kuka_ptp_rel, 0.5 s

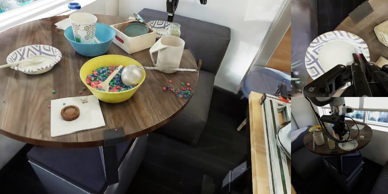R joints -12 14 -15 -112 3 126 -31, 537 -271 97, -3 -2 -100, -4 100 -2, 4. Camera 362 524 382, 21 -71 -67, -92 -37 10

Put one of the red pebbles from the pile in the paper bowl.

PTP_REL {A1 -1.37, A2 4.44, A3 0.34, A4 2.32, A5 1.46, A6 1.75, A7 -4.83}
GRIP(0.4)
